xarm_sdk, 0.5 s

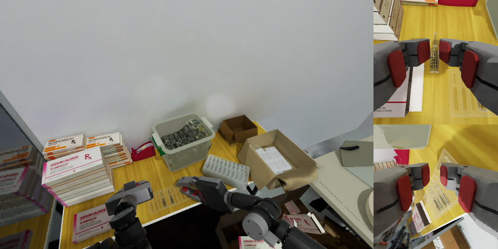R 516 21 37, 49 66 -57, -33 -47 -82, 29. L 497 230 60, 61 21 -76, 36 -93 3, 17. Base. Camera 79 -2 814, 75 0 -66, 1 -100 1
right.set_servo_cartesian([515.5, 20.6, 37.1, -124.8, -0.4, -36.0])
right.set_gripper_position(231)
left.set_servo_cartesian([497.4, 230.1, 60.2, 177.9, -40.2, 22.5])
left.set_gripper_position(133)
base.move(0.0, 0.0, 0.0)

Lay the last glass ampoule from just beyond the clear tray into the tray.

right.set_servo_cartesian([515.5, 20.6, 37.1, -124.9, -0.4, -36.0])
right.set_gripper_position(243)
left.set_servo_cartesian([485.5, 202.9, 63.6, 176.1, -40.2, 23.6])
left.set_gripper_position(129)
base.move(-0.3, 0.1, 0.0)
